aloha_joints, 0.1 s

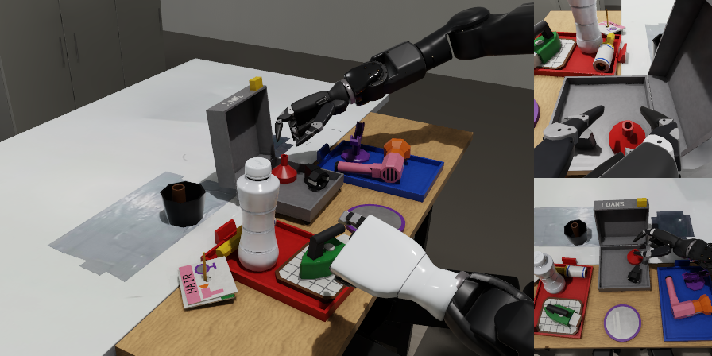R joints -70 -33 85 26 53 -1 0, 548 -6 101, -1 88 -48, 100 2 0, 37, tips 21 64 204, 17 122 203, 3 68 134, -20 76 137, -43 84 138. L joints 28 47 -3 -37 17 1 20, 274 278 138, 57 -75 -34, 76 33 56, 58, tips 4 76 186, 9 154 181, 20 97 133, 42 104 129, 65 111 125. Camera 57 906 578, 45 -76 -48, -86 -51 1
[0.491, 0.826, -0.052, -0.649, 0.304, 0.017, 0.353, 0.66, 0.004, 0.076, 0.186, 0.009, 0.154, 0.181, 0.020, 0.097, 0.133, 0.042, 0.104, 0.129, 0.065, 0.111, 0.125, -1.218, -0.577, 1.485, 0.456, 0.919, -0.020, 0.005, 0.39, 0.021, 0.064, 0.204, 0.017, 0.122, 0.203, 0.003, 0.068, 0.134, -0.020, 0.076, 0.137, -0.043, 0.084, 0.138]

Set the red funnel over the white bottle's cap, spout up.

[0.491, 0.826, -0.052, -0.649, 0.304, 0.017, 0.353, 0.70, 0.005, 0.077, 0.186, 0.009, 0.153, 0.181, 0.020, 0.097, 0.133, 0.042, 0.104, 0.129, 0.065, 0.111, 0.125, -1.212, -0.586, 1.490, 0.472, 0.913, -0.026, 0.013, 0.36, 0.021, 0.063, 0.204, 0.017, 0.123, 0.203, 0.003, 0.068, 0.134, -0.020, 0.076, 0.137, -0.043, 0.084, 0.138]
